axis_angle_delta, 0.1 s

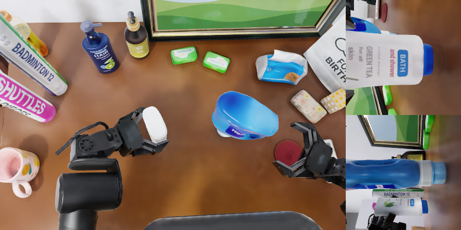R 263 -233 166, 51 86 1, -86 51 1, 107. L 302 78 153, 37 -77 -51, 91 42 2, 83. Camera 154 43 827, 26 0 -97, -1 -100 0

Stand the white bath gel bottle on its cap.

right position: 0.0 0.0 0.0; gripper: 10.7
left position: -0.3 -0.6 0.3; rotation: -0.88 0.41 -0.25 1.2; gripper: 4.2
